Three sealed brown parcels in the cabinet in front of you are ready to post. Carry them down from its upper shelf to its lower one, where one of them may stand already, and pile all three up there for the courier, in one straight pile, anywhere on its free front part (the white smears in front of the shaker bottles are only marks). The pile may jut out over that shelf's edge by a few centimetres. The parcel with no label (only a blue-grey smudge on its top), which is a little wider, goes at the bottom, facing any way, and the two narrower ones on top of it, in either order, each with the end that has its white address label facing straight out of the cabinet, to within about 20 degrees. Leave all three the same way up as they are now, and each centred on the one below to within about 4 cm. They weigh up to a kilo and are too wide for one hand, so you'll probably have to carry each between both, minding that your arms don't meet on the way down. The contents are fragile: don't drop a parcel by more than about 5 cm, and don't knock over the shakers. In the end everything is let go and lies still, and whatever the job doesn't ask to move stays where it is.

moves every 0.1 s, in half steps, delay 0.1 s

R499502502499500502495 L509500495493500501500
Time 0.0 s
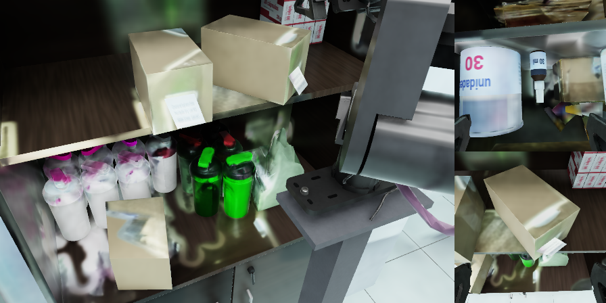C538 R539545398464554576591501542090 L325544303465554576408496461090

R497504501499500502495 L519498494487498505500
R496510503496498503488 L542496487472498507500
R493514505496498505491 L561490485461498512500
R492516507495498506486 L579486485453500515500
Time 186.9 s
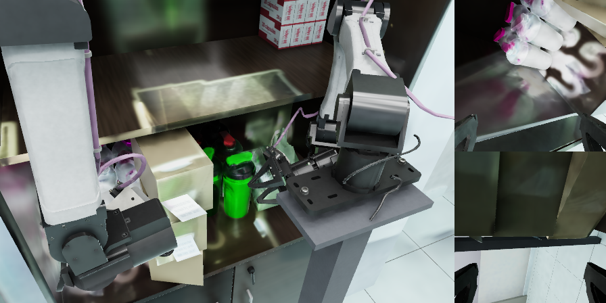C538 R519652398410538481531589532080 L447621349467554578565573478079

hold
hold
hold
hold
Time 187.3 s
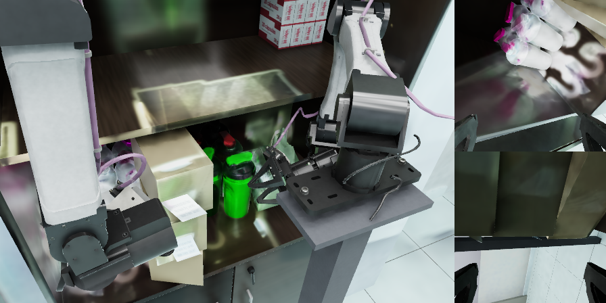C538 R519652398410538481531589532080 L447621349467554578565573478079

hold
hold
hold
hold
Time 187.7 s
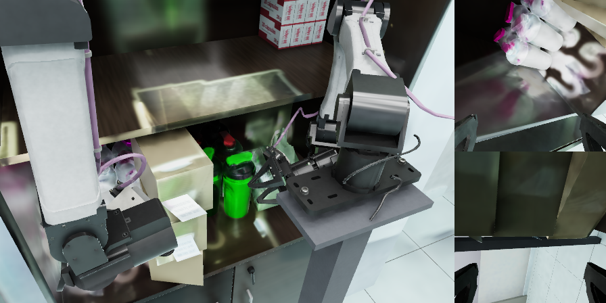C538 R519652398410538481531589532080 L447621349467554578565573478079

hold
hold
hold
hold
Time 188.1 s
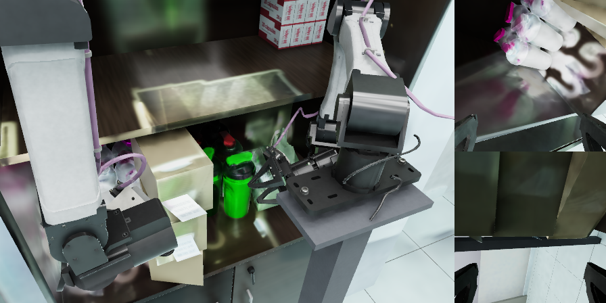C538 R519652398410538481531589532080 L447621349467554578565573478079

done
